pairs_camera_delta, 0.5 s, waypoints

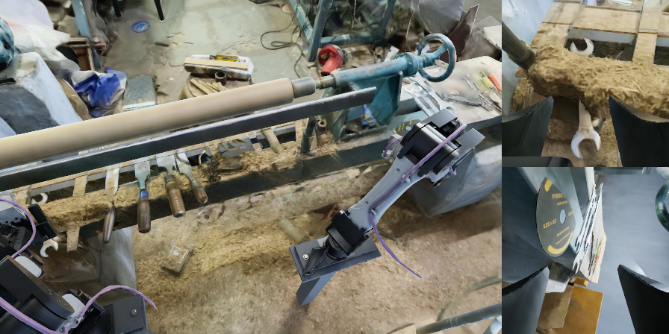R 559 -99 1021, 5 -62 78, 6 -78 -62, 87. L -573 150 842, -40 -46 79, 90 -35 25, 71. Camera 854, 0 -55 -84

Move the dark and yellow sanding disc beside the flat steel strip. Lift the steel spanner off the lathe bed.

R: position x=-12 y=+17 z=+39 rotation rx=+10.6 ry=-2.3 rz=-5.9 grip=-37 | L: position x=-2 y=+14 z=+51 rotation rx=+1.1 ry=-0.5 rz=-2.7 grip=-1
